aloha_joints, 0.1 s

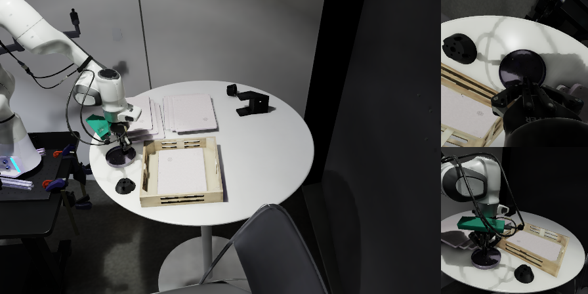R joints 8 1 -15 -145 2 146 -45, 454 -60 16, -1 0 -100, -60 80 0, 7. Camera 828 -1202 1006, 0 76 -65, 100 0 0
[0.138, 0.014, -0.264, -2.535, 0.032, 2.547, -0.788, 0.08]

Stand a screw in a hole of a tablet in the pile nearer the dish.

[0.138, 0.018, -0.264, -2.539, 0.035, 2.557, -0.790, 0.08]
